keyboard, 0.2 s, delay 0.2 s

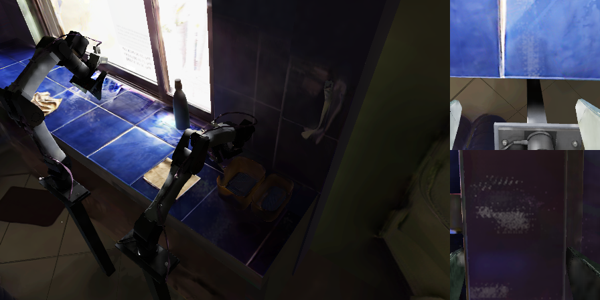R -2 980 1009, -38 75 54, 82 0 57, 74. L -545 692 1092, 26 89 38, 82 0 -57, 87. Camera 1006, 0 68 73, 100 0 0

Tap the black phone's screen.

R> a1 r6 x41 L> d5 f5 w2
